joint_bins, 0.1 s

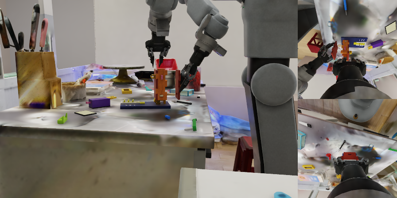R joints -152 -70 77 131 -48 -25 -67, 331 -45 71, 49 11 -87, -24 97 -1, 87. L joints 116 75 -41 -115 72 17 -14, 418 4 172, 15 -62 -77, 97 25 -1, 22. Camera 256 1110 236, 17 -97 -18, -99 -17 0

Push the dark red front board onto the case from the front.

128 128 128 128 128 128 128 115 132 124 124 129 130 124 131 56
